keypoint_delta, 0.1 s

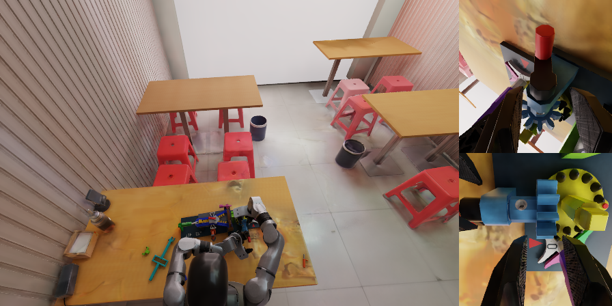R 61 1000 428, -18 98 -2, -15 -1 99, 27. L 40 1024 358, 43 74 52, -81 57 -14, 38. Camera 1085, -2 74 67, 100 3 0

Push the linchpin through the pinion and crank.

R505479499501500497501499506 L491481488498501502505495502
